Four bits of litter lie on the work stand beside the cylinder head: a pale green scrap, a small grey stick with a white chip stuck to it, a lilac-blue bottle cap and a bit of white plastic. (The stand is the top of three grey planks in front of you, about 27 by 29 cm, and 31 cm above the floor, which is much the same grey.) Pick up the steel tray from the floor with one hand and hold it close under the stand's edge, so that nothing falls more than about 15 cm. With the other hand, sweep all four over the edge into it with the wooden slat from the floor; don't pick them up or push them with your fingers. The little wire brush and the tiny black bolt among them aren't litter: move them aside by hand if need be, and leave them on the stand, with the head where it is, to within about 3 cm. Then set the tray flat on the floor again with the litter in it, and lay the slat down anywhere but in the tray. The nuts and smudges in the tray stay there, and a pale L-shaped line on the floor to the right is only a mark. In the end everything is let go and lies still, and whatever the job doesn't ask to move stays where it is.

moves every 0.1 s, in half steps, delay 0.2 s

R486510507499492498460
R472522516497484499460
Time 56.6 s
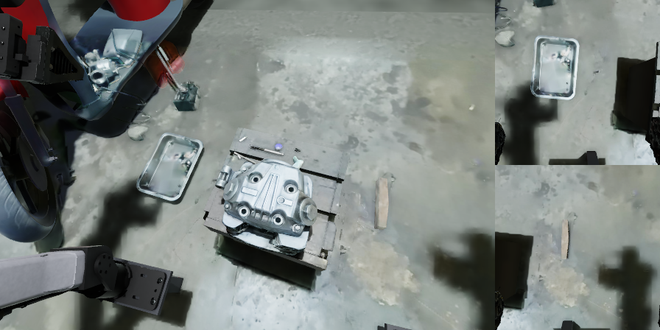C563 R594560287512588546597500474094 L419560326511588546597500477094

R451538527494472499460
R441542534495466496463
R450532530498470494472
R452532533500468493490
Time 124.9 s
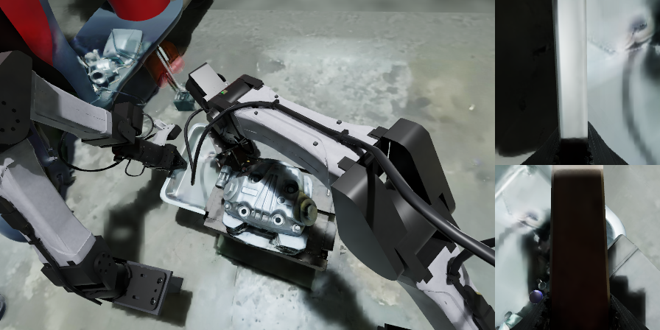C563 R474631337483591538592500540030 L433660334548587511585457470010

R500500500 L498504497
L498504497
L498502497
R502504499 L498504497
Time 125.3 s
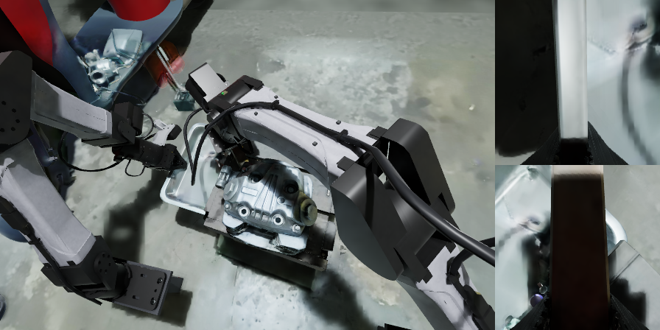C563 R474631337483591539592501540030 L433660334548587511585457470010

R502504499 L498502497
L498502497
L498502497
R495502489500504500490 L498502497
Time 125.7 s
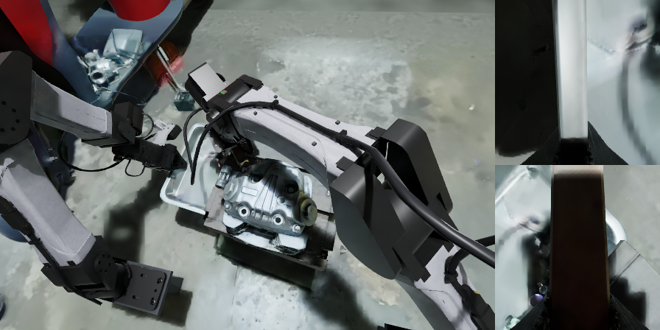C563 R474631337483591538592501540030 L433660334548587511585457470010

R489504476499506498490 L498502497
R484506468497510499490
R481508460496514498490
R483508463495520496490
R486510468497526495490
R484510479498526494490
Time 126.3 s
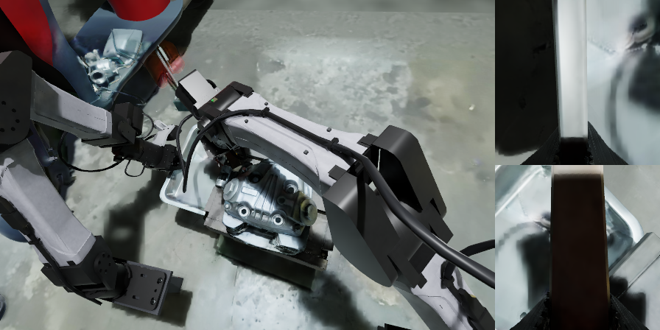C563 R469631332482591538592502539030 L433660334548587510585457470010

R483512492499524496490
R484512501501522494490
R486512504500520493490
R502498506499516491490
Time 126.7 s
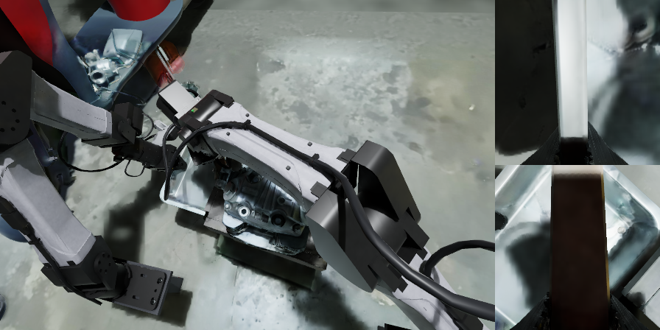C563 R462631330484591538595503532030 L433660334548587510585457470010

R518482505499512491490
R535468503498508489490
R543454508499506491490
R551452517502504492490
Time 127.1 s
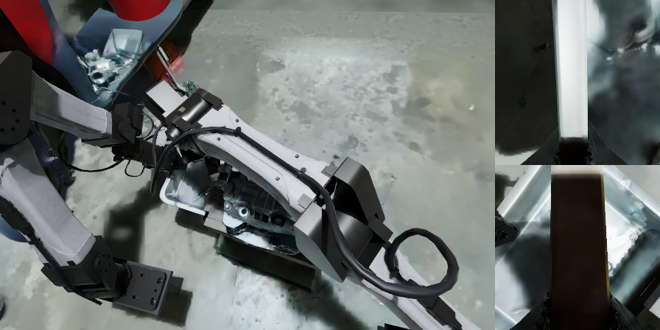C563 R460629330485591538595503530030 L433660334548587510585457470010

R564460521501502490490
R579466525499500491490
R580452527
R564430528507498503490
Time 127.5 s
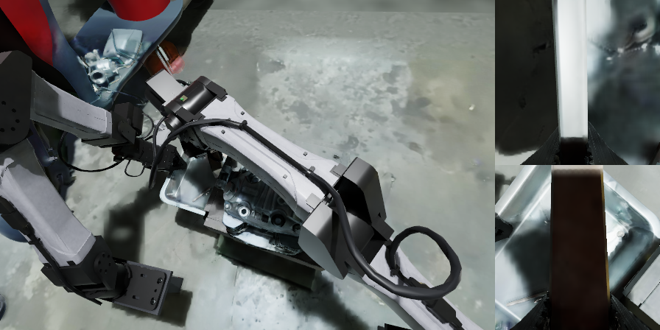C563 R464628331488592536595501530030 L433660334548587510585457470010

R535414532515498512490
R520418530516498513490
R515430523515498512490
R514442522513498508490
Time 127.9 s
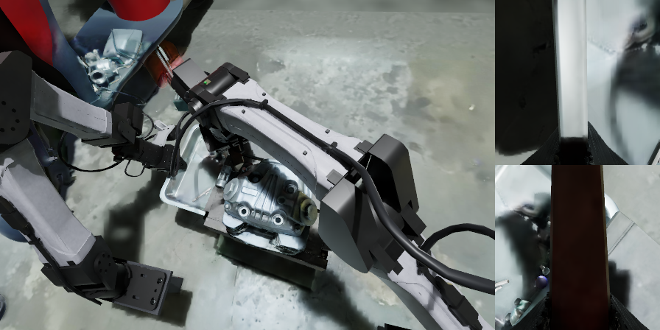C563 R475626333492594533595498530030 L433660334548587510585457470010

R520446520510500508490
R521444522511500510490
R523442521511500510490
R522438519513500508490
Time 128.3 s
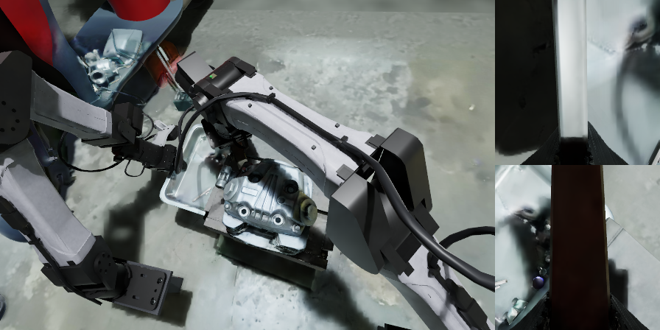C563 R476625334491594533595498532030 L433660334548587510585457470010

R513436520514500510490
R508438519513502508490
R504444517513502508490
R504446514511502510490
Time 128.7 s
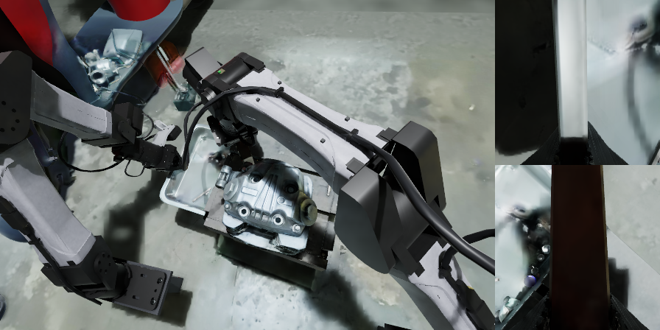C563 R479625335491594533594498533030 L433660334547587510585457470010

R504446514511502510490
R504446514511502510490
R505446516513502508490
R505446516513502508490
R504448514512502507490
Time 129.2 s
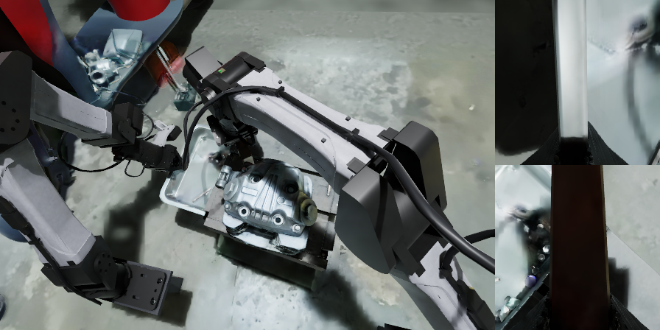C563 R479624335490594533594498533030 L433660334547587510585457470010

R503454512509502506490
R505460511509502506490
R505460511509502506490
R504460509509502506490
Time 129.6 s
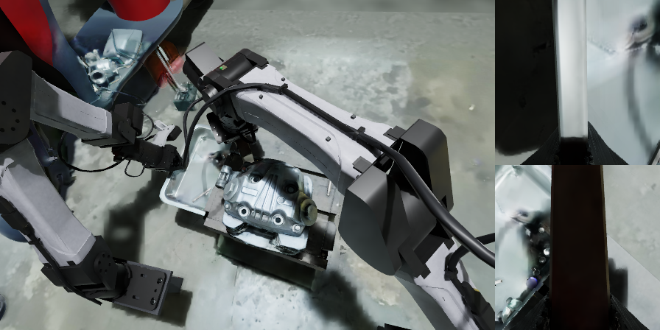C563 R479622336489593534594499533030 L433660334547587510585457470010

R504460509508504505490
R504462509508504505490
R504460509508504505490
R504460509508504505490
R504460509508504505490
R504460509508504505490
R504460509508504505490
R504462509508502505490
R504464509508502505490
R503472508507502503490
R503486505
R503496505
R503496505
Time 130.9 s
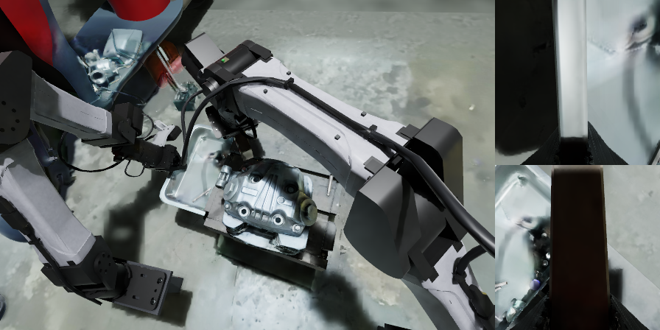C563 R479618336487592537594500533030 L433660334547587510585457470010

R503496505
R507500503503498501490 L482514512
R512504500503492501490 L463526524
R519508497501486502490 L446540535
R521512496501480502490 L434548545
R519514497502476503490 L436554549
R518518495502470503490 L443562544
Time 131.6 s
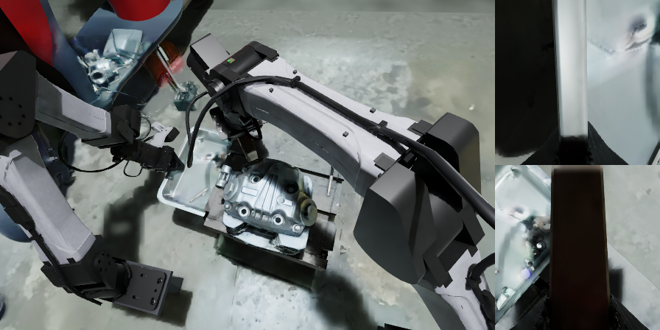C563 R482619335487593536594499535030 L428664336547588509586457471010

R507516496502474503490 L461550528
R505514497503474505490 L466556522
R506516494503472505490 L468560524
R506516491502474503490 L470556527
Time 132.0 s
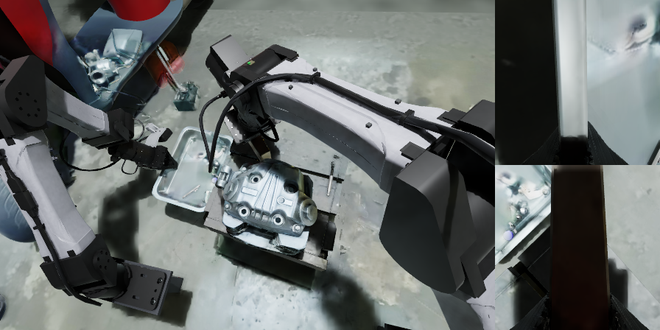C563 R487621335484593534590499544030 L420673341547588510586458471010

R507514496502474503490 L464562526
R505514497503474505490 L463566527
R503514493501478504490 L467560526
R502512492501478504490 L465564523
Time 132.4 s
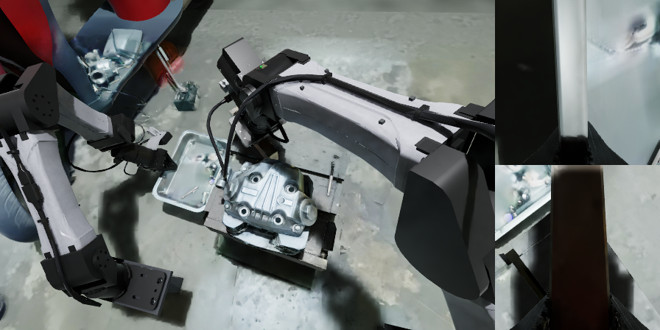C563 R489623334481593532584499554030 L415681345547588510585458470010

R498512494501478504490 L464568521
R499512491501480504490 L468560521
R502520492501486504490 L468562514495500496491
R506524491501490504490 L471558507492500495491
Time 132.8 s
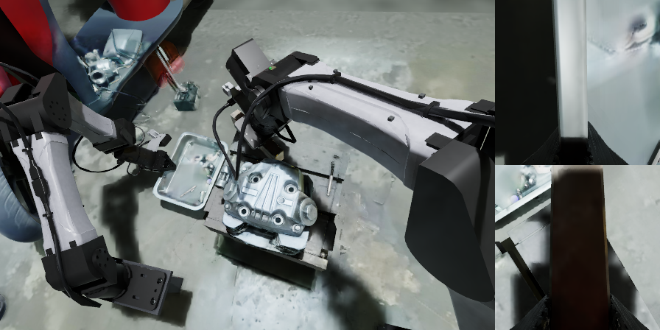C563 R491624333478593530580499561030 L410691350547588511586459469010

R505524492501492504490 L476554506493502497491
R501524494501494504490 L480550499492500495491
R496524498501494504490 L483544492492500495491
R493520497501496504490 L489536490492500495491
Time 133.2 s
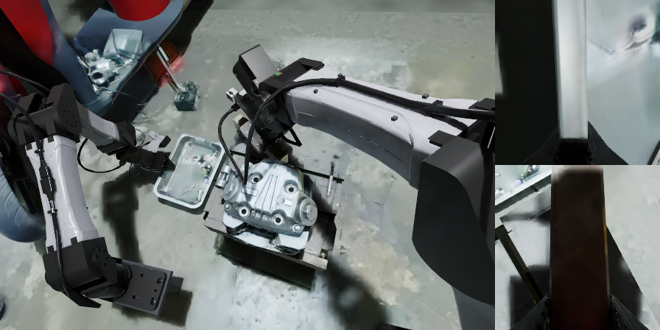C563 R493627332477593529577499563030 L406699354546588512585459468010

R493520497501496504490 L490532488492498495491
R494524494499496506490 L492528488492498495491
R496524493 L495524489492498495491
R496524493 L494524487492498495491
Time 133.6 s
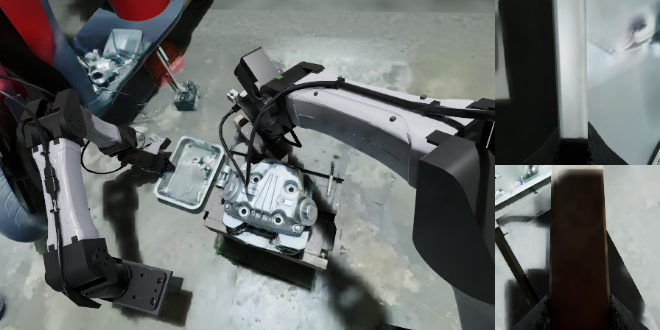C563 R492628333476592530577499564030 L404704355547588511585459467010

R496526493 L496526486492498495491
R496526493 L496526486492498495491
R497528492 L495528484492498495491
R497530492 L496528483492496495491
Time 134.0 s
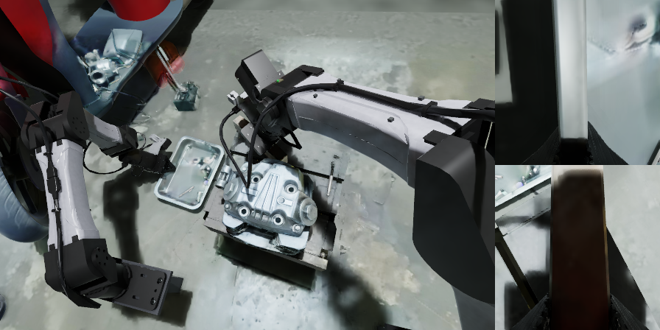C563 R492629333476592530577499564030 L404706356547588511585459467010

R497530492 L497528485492496495491
R497528492 L497524485493496497491
R497526492 L497522488493498497491
R497526492 L495520489494498499491
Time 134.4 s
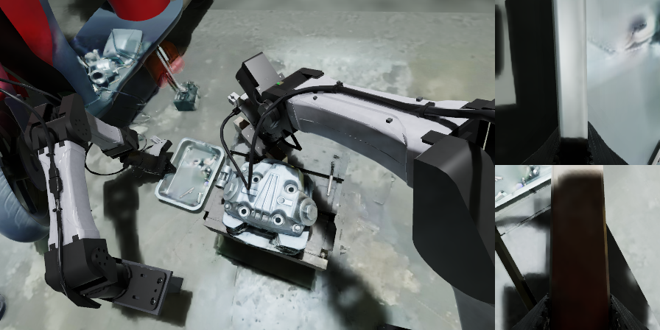C563 R492630333475592531577499564030 L404707355547588510585458468010

R497526492 L495520489
R499526491 L495518489
R499526491 L495518489
R499526491 L495518489
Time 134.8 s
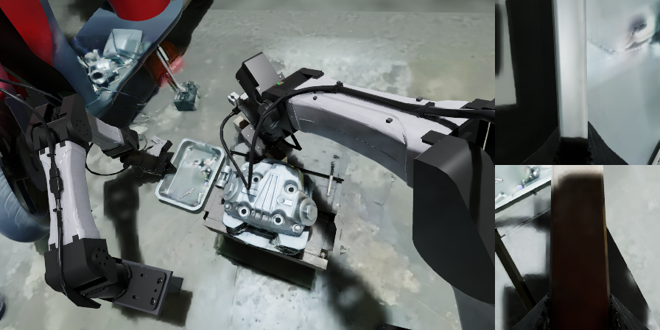C563 R492629333475592531577499564030 L404708355548587509585457468010

R499526491 L495518489
R499526491 L495518489
R499524491 L496516491
R498518494 L496514491
R500518493 L496510493
R502516492 L495510496
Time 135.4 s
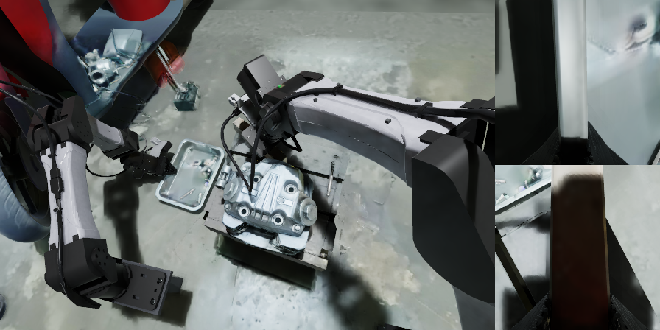C563 R492631333473591531576500564030 L404709354549587509584455469010

R502516492 L495510496
R503516493 L495510496
R503516493 L495510496
R503516493 L495510496
R503516493 L495508496
R503516493 L497508495
R503516493 L497508495
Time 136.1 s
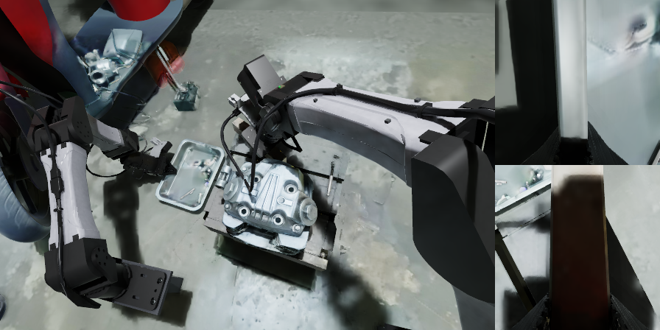C563 R491631333473591531576501565030 L404709354549587509584455469010

R503516493 L497508495
R503516493 L497508495
R503514493 L497508495
R503516493 L497508495
R503516493 L497508495
R503516493495500496521 L497508495499500503526
R503514493495500496521 L497508495499500503526
R503514493495500496520 L497508495499500503520
R503516493 L493504500
R503514493 L493504500
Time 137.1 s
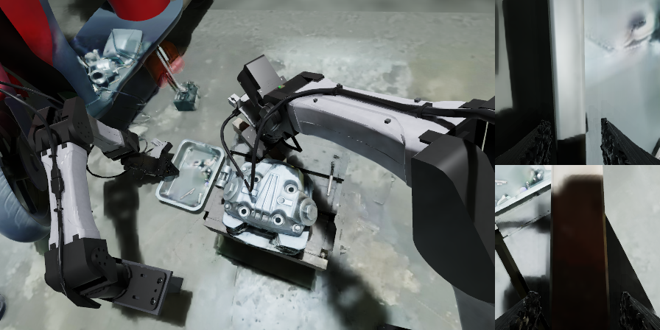C563 R491631333473591531576501565049 L404709354550586508584454469034

R503514493 L493504500
R503514493 L493504500
R503514493 L493504500
R503514493 L493504500
R503490493 L482486498
R503464493 L471466495
R507434496 L462442494
R512410497 L454420492
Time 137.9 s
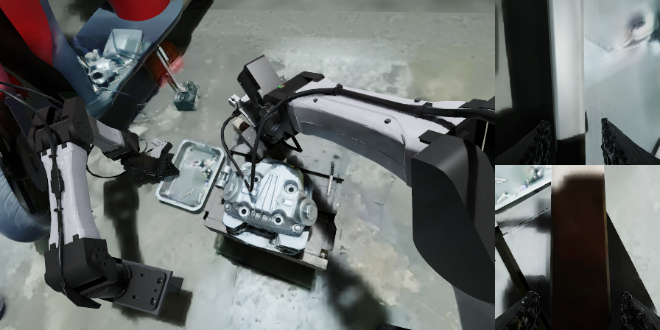C563 R492630332474592529576501565050 L404709354550586508583454469034

R535392491 L458392501503500508500
R557370485 L469370518508504509500
R571348485 L486350523512504514500
R550368489508500505500 L494384520509504511500
